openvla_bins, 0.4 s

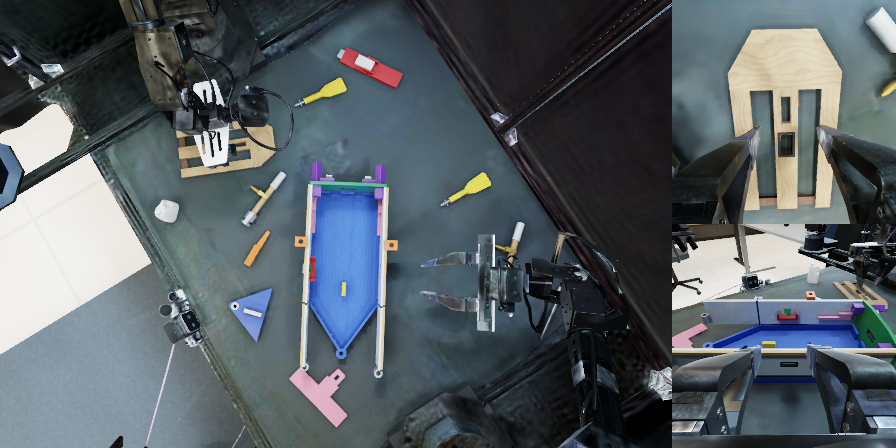R 154 92 701, -95 -1 31, 4 -99 9, 39. L -208 -169 831, 17 7 98, 16 98 -10, 44. Camera 863, 0 -9 -100

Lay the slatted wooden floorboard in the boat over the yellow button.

128 128 128 128 128 128 158 129 129 133 127 128 128 172
